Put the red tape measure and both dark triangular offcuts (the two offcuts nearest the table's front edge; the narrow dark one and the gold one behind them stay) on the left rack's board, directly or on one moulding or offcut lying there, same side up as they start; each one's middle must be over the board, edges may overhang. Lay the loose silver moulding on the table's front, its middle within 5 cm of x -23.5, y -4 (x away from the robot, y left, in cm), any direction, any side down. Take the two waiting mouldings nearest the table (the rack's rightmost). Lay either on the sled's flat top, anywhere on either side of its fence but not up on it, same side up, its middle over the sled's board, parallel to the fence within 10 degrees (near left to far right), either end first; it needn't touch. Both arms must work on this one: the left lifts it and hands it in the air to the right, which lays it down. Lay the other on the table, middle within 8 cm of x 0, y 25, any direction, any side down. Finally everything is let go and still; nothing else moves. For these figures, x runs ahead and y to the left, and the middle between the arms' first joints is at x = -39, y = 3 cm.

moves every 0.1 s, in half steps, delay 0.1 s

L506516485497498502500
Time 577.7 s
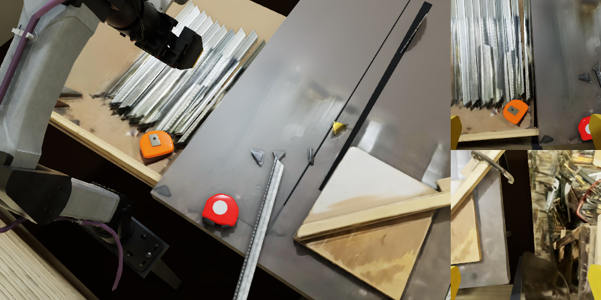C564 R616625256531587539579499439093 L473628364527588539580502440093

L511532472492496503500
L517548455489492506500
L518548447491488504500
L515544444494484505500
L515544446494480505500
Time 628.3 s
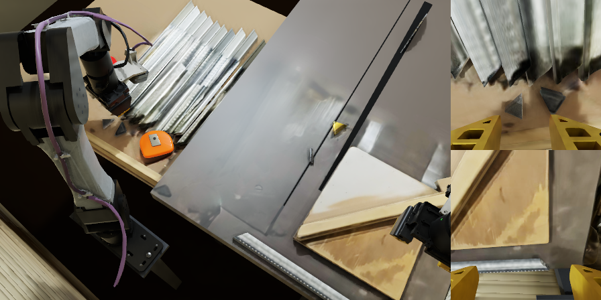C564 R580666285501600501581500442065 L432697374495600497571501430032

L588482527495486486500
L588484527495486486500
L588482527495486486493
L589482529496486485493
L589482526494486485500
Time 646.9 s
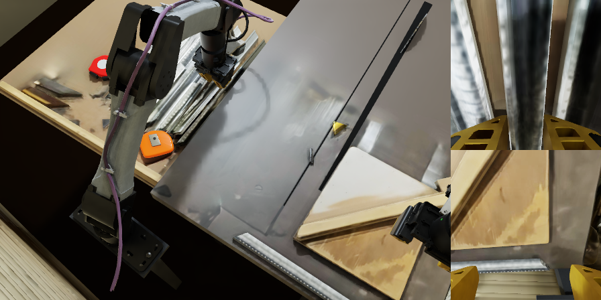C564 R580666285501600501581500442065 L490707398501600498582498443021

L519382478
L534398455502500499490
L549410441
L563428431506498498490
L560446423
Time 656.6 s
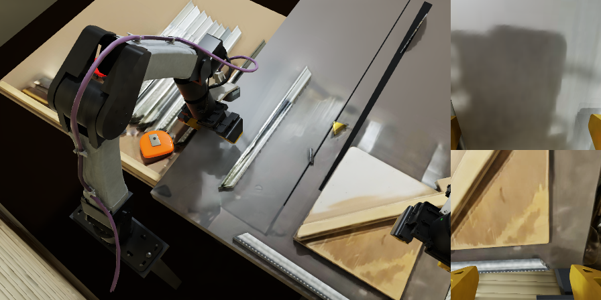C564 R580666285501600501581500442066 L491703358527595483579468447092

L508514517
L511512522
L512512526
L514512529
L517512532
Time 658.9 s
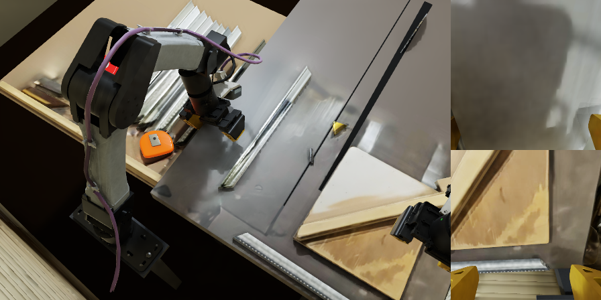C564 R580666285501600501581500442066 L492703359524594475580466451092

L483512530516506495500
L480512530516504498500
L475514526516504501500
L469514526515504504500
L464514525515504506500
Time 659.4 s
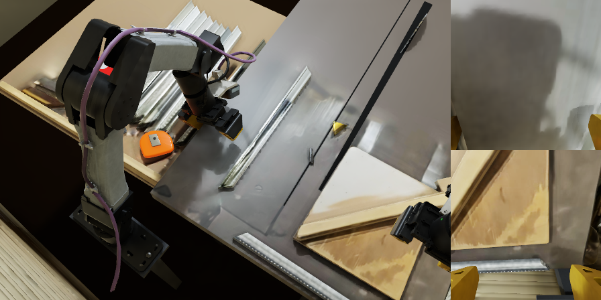C564 R580666285501600501581500442066 L491702359530592476578462450092

L466514525514504509500
L466516525514502512500
L466516525514502515500
L466516525514502515500
L466516525514502515500
L466516525514502515500
L466516525514502515500
L466516525514502515500
L462516529514502515500
L457514532514502515500
L452514536514502515500
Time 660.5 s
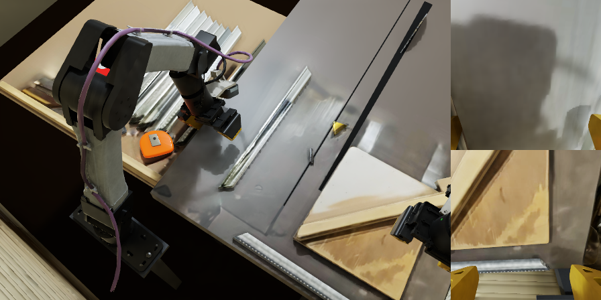C564 R580666285501600501581500442066 L491702359533591476576459449092

L447514537513502518500
L449514535513502518500
L450516537514502519500
L447514537513502520500
L449514535513500520500
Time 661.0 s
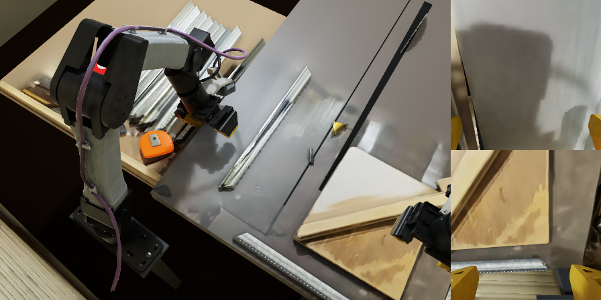C564 R580666285501600501581500442066 L490702360536591477574457449092

L452514533511500522500
L456516531511500522500
L457516529511500522500
L457516529511500522500
L457516529511500522500
L457516529511500522500
L457516529511500522500
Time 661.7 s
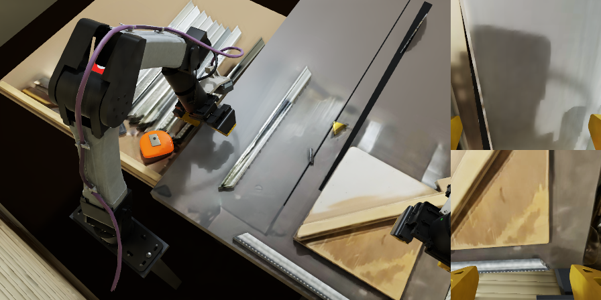C564 R580666285501600501581500442066 L489702361536590477574457449092

L460516527511500522500
L466516521508502521500
L469516516508502521500
L470514517507502520500
L471514514507502520500
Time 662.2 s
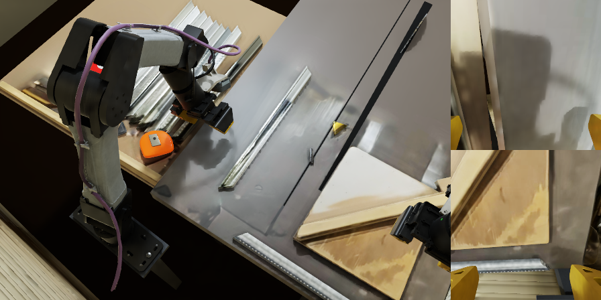C564 R580666285501600501581500442066 L487702363535591479575459448092

L471514514507502520500
L485502506507502520500
L500490500507502520500
L500466500507502520500
L496442501506502518500
L491430504505500514500
L488426501506498511500
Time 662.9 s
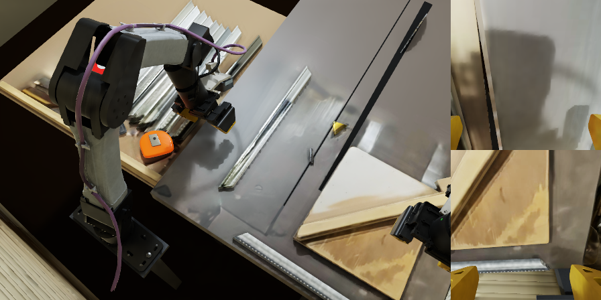C564 R580666285501600501581500442066 L488700363531593480576463447092

L479450516509502518460
L468474531513504528460
L463492550518508534460
L456506555517510537467
L455522551516510538477
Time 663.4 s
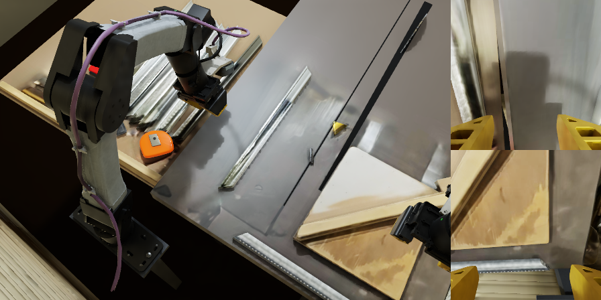C564 R580666285501600501581500442066 L487693370526596487577471443035

L457528539513510535494
L461524534513508530500
L471520532511506524500
L480518530512504519500
L484518525511504514500
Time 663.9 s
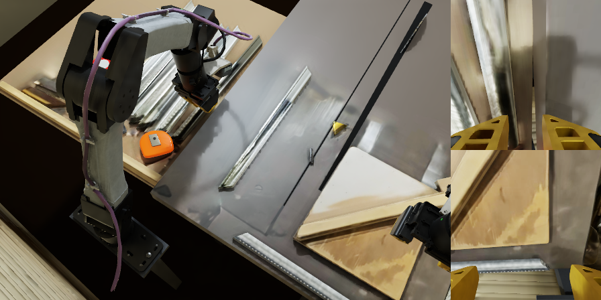C564 R580666285501600501581500442066 L483698374513599489578483439021

L486516521510504513500
L485518516508502511500
L484522512506502511500
L483524508504502512500
L482522503502502513500
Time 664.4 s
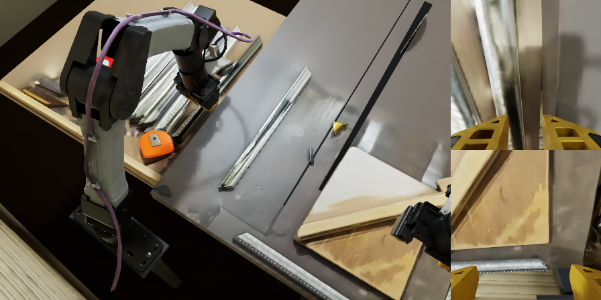C564 R580666285501600501581500442066 L483700377513599493577485438021

L480518500502502513500
L479514498502502513500
L479512498501502512500
L479510498501502512500
L479510498502500513500
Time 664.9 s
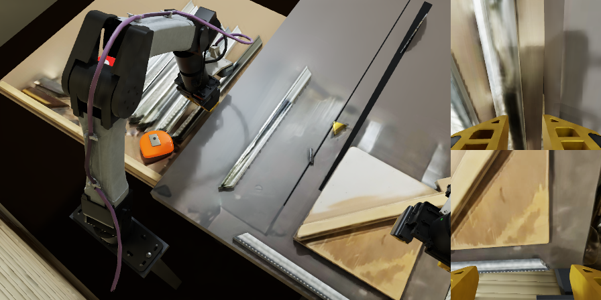C564 R580666285501600501581500442066 L483702377513599493577486438021

L479510498502500513500
L480510497501500512500
L480508497501500512500
L480508497501500512500
L480508497500500513500
L480508497500500513500
L480508497501500512500
L480508497500500513500
L480508497500500513500
L480508497501500512500
L480508497501500512500
L480508497500500513500
L480508497500500513500
L480508497500500513500
L480508497500500513500
L480508497500500513500
L483508498501500512500
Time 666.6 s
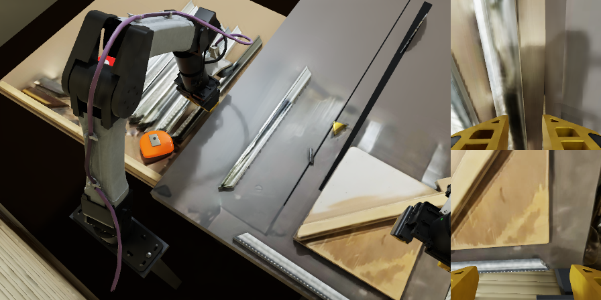C564 R580666285501600501581500442066 L483702377512599493577486438021

L486504498500500510500
L491502494499500506500
L494502495
L495502494
L495502494
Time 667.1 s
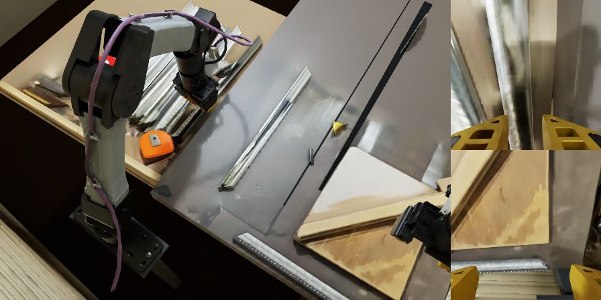C564 R580666285501600501581500442066 L482703378509599494577489438021

L491502502498500504507
L486502508498500504507
L489502508
L492496509
L498498507
L500504507
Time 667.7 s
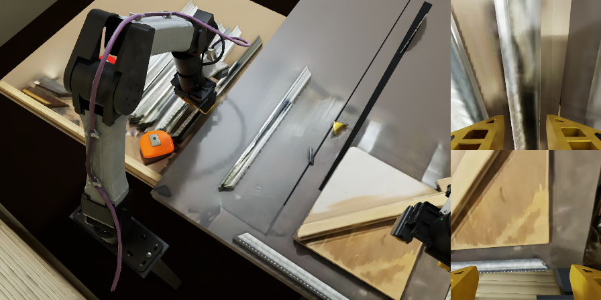C564 R580666285501600501581500442066 L480704378508599493578489438027

L500510507
L500514507
L502512509
L502514509
L500516507
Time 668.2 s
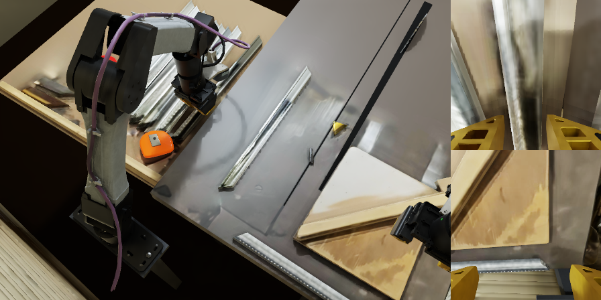C564 R580666285501600501581500442066 L480706378508599492578489438027

L499518506
L500514503
L500510503
L498506501
L498506501
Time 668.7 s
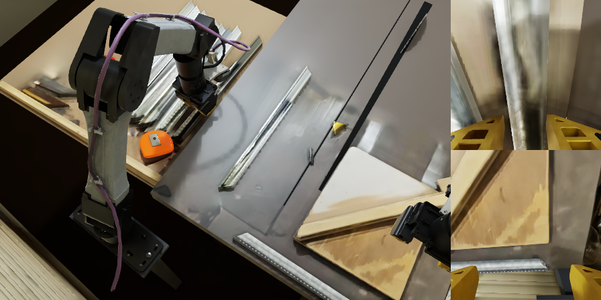C564 R580666285501600501581500442066 L480708379508599493578489438027

L497504500
L497504500
L497504500
L497504500
L497504500
L497504500
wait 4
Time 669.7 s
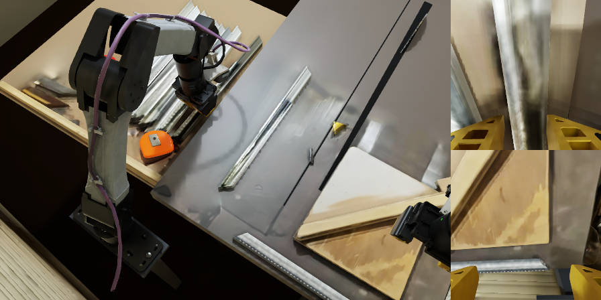C564 R580666285501600501581500442066 L480708378508599493578490438027

hold
hold
hold
L500500500500500500472
L501500502500500500472
L500500500500500500478
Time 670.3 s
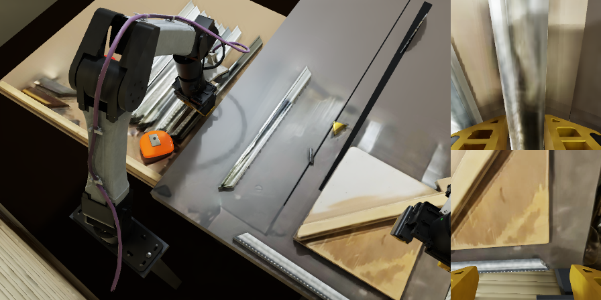C564 R580666285501600501581500442066 L480709378507599493577490438022

L500500500500500500478
L500500500499500498478
hold
L498478501
L497456502
L498428501501500502490
L498402501504500505490
L504380502510500507490
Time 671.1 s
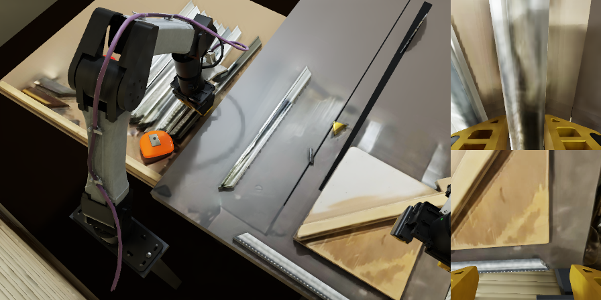C564 R580666285501600501581500442066 L479707378506599492577490438022

L508366504514500509490
L516374485516502511490
L527388462513506510490
L535416437508512507490
L538434427505516504490
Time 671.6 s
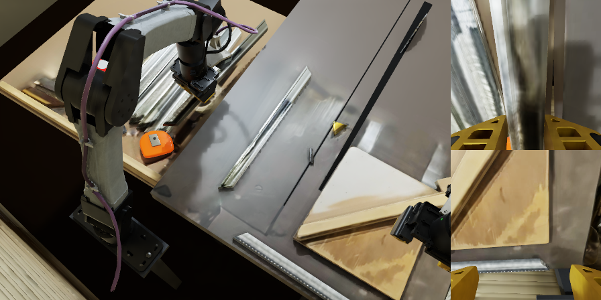C564 R580666285501600501581500442066 L481690377500600499575499434022

L536454421504516502490
L534470412500516503490
L535476414500516503490
L538474417502516499490
L539472419503516498490
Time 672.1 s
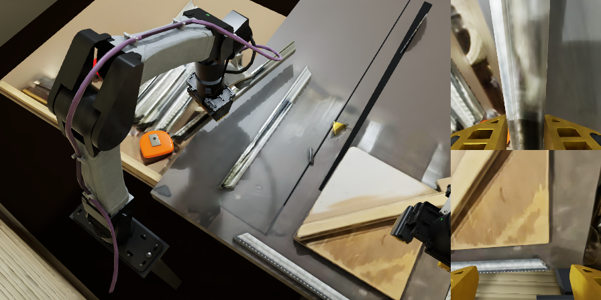C564 R580666285501600501581500442066 L489687363498600499564501423022

L539472419503516498490
L541474422505514496490
L540476420503514498490
L539476421503514498490
L541476425504514495490
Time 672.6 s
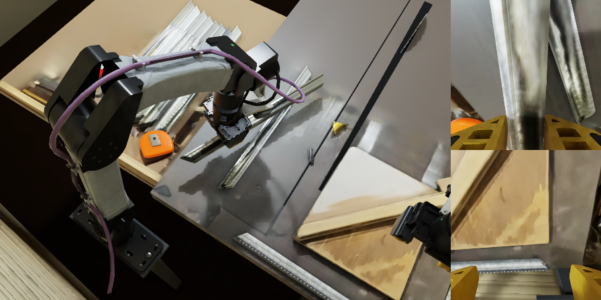C564 R580666285501600501581500442066 L498686347497600499551501414022

L538476424504514495490
L537476423504514495490
R496504521498512501492 L540476423504514495490
R492508543498524504492 L541476422504514495490
R486514568495536506500 L540478423504514495490
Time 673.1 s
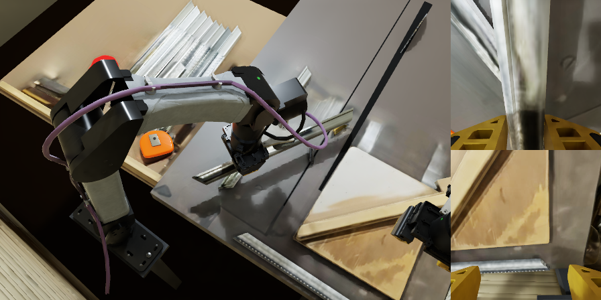C564 R580666286501600502580500440060 L506686332497600500538501407022

R481522579492544509500 L543478423502514493490
R473526578488548511500 L550478430502514493490
R471524574488552514500 L559480436501514494490
R471522572488554514500 L576482448501512494490
R470522570485554514500 L582488456502510496490
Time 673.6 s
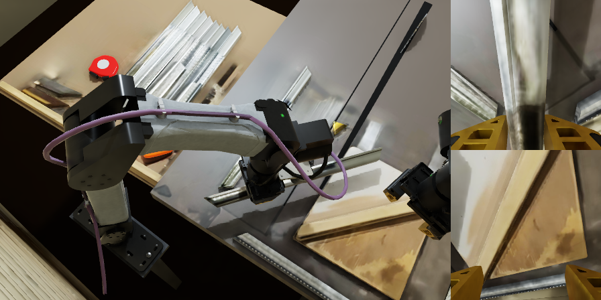C564 R579669304497600502562503422058 L514686317498600501524502403022

R467524567484552515500 L578492471
R465528563482552513500 L574492485
R458536551481552514500 L548488494
R453544540479550516500 L524484495
R459536515480536513500 L507480492
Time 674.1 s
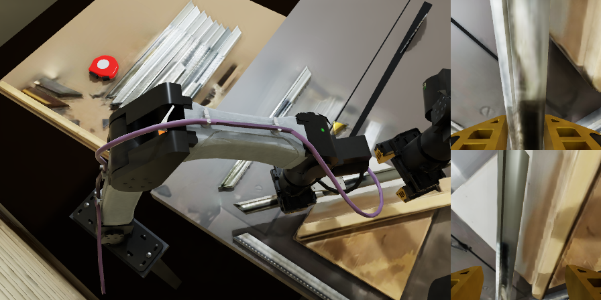C564 R576672321491600503535506407058 L528688314499600501519502402022

R458542497482524509500 L505480494
R456544485486514505500 L507480492
R456548485488508504500 L507480492
R460532497 L508480494
R473510510507502500500 L507480492
